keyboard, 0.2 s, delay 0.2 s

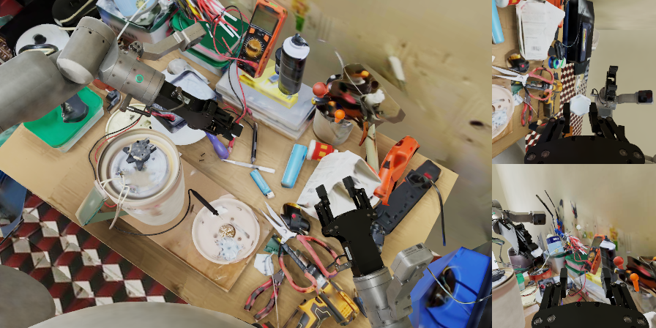R 145 655 251, -34 -21 92, 91 17 37, 43. L -27 650 360, 84 48 -27, 43 -88 -21, 23. Camera 937, 0 91 42, 100 0 0

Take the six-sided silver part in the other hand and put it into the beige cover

R> a15 r10 s2 i4 q4 j1 x1 L> d15 r14 s19 k2 e3 l4 x11
